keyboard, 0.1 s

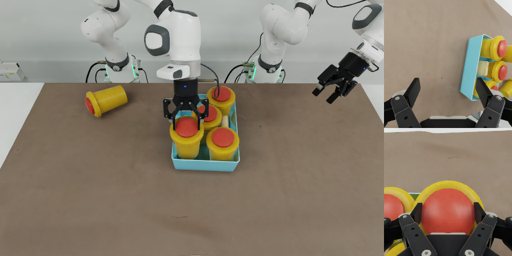R -9 655 479, 2 84 -55, -100 3 1, 76. L 449 623 584, -50 81 -32, -82 -56 -12, 88. Camera 868, 1 81 59, 100 -1 0

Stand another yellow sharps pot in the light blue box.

R> f8 x40
